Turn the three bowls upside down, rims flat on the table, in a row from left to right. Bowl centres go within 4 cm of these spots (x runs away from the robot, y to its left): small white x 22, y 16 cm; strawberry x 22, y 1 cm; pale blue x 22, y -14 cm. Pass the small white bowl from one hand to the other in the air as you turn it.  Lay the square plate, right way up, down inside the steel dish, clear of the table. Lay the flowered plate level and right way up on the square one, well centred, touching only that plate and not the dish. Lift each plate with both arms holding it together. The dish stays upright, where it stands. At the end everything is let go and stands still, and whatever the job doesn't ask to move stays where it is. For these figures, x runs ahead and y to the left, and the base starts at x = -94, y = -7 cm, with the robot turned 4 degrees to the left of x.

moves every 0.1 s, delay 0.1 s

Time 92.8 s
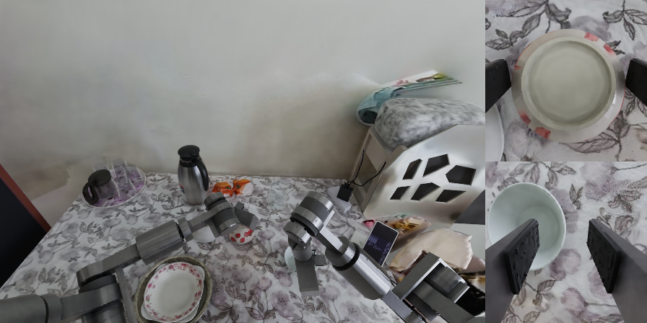C537 R552675343529592525504525403038e593638304 L500686397522586546590500457093e422628312 E500537

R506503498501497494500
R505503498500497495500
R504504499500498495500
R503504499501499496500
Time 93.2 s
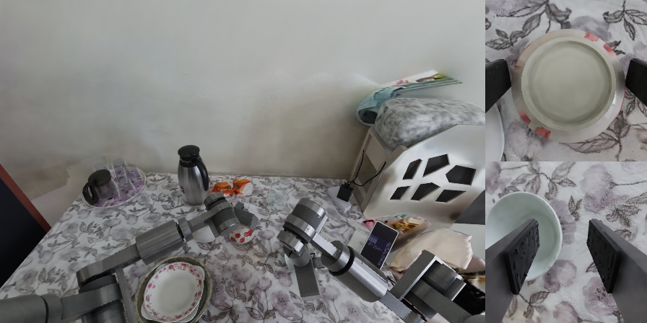C537 R554677342536589527510525404038e593638305 L500686397522586546590500457093e422628312 E500537

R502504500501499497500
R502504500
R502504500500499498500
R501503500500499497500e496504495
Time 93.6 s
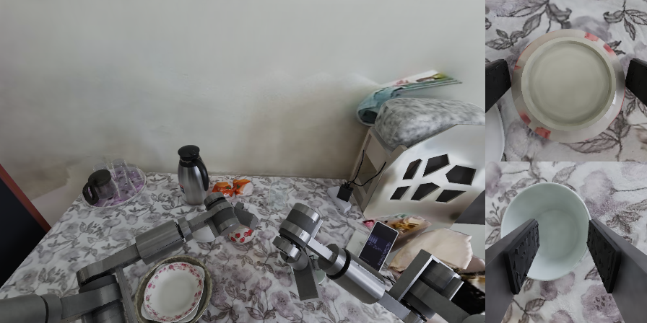C537 R555678342539588528512526404038e593638304 L500686397522586546590500457093e422628312 E500537

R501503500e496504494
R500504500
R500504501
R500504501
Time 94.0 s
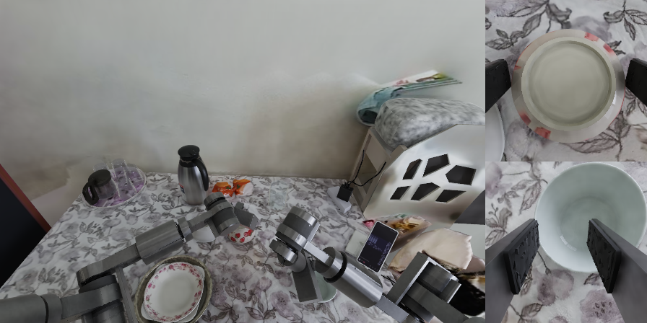C537 R555679343541586529514526404038e592639303 L500686397522586546590500457093e422628312 E500537

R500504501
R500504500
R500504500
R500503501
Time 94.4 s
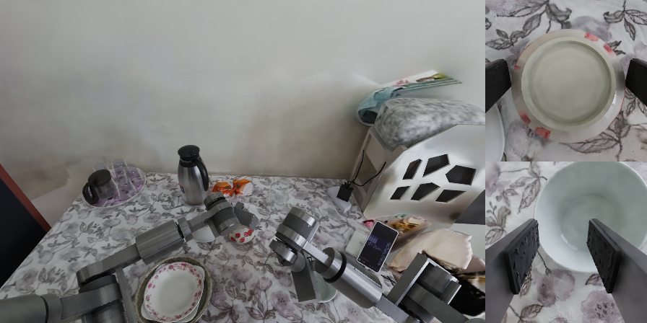C537 R555681343541587529514525404038e592639303 L500686397522586546590500457093e422628312 E500537

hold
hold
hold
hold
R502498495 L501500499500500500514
